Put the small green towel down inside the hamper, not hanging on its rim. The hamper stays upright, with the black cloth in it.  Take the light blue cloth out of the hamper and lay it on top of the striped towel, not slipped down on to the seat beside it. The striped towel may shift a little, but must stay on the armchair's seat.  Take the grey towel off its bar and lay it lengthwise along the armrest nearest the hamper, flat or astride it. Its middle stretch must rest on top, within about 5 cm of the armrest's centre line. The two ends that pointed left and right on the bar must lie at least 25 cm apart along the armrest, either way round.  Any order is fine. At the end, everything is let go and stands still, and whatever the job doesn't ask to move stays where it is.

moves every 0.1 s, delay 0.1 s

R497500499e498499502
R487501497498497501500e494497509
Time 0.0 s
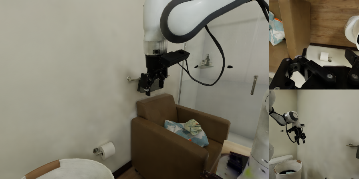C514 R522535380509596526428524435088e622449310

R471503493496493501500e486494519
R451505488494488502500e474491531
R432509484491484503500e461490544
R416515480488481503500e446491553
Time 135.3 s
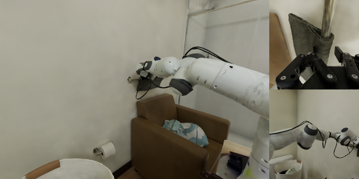C514 R519543557472553580462418542047e565515395

R494509507
R494508506
R495507505
R495507504
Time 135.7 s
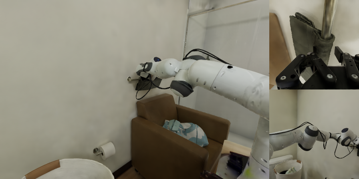C514 R518544558472553580462417542047e566517397

R496507503
R496506503
R495505502
R493502501
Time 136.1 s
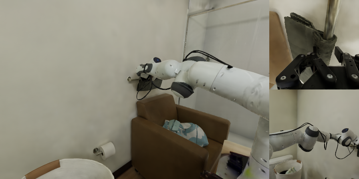C514 R519546559474555579460419543047e567519397

R493499500
R494496499
R495495499
R498495499
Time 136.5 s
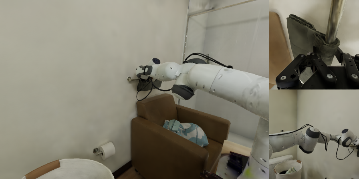C514 R517546559474555579460419543047e568521398

R499496500
R500498500
R501498500
hold
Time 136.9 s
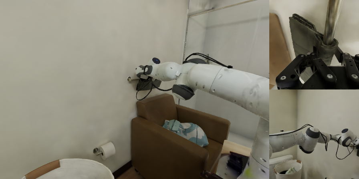C514 R517546559473555579461419543047e568521399

hold
hold
hold
hold
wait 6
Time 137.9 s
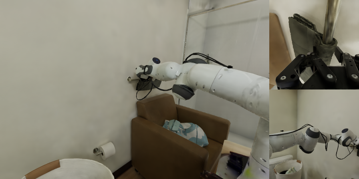C514 R517545559473555579461419543047e568521399

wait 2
R499502500
R499503501
R498504501
R498505501
R498506501499500500460
R499507500499500500460
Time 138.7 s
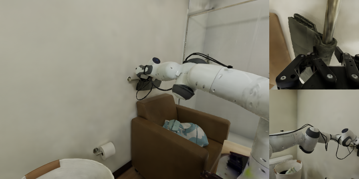C514 R517546559474555579460419543040e568520399

R499506500500500500460
R498503501501501501464
R498503501501501500465
R498503501501501500466
